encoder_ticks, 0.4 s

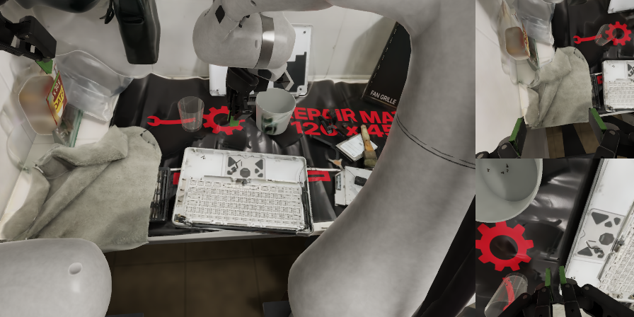R joints 15 12 -3 -132 12 144 82, 507 -93 99, -3 11 -99, -98 -21 0, 13. L joints 4 -62 5 -162 1 125 10, 345 269 371, 43 -1 -90, -2 -100 0, 87. Camera -125 -5 694, 64 -11 -76, -10 -99 6
2218,2185,2017,541,2180,3682,2979,13,2097,1346,2110,209,2065,3473,2160,87

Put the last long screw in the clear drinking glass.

2250,2201,2052,494,2235,3761,3034,13,2097,1346,2110,209,2065,3473,2160,87
